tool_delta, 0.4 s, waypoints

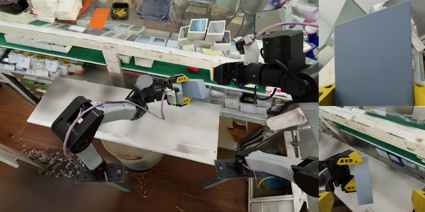R 208 445 380, -45 63 63, 89 28 36, 81. L 107 591 417, 98 -2 19, 15 71 -69, 68. Camera 849, -1 87 50, 100 1 0

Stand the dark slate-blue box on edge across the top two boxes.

R470475512511497488499 L500500500500500500483
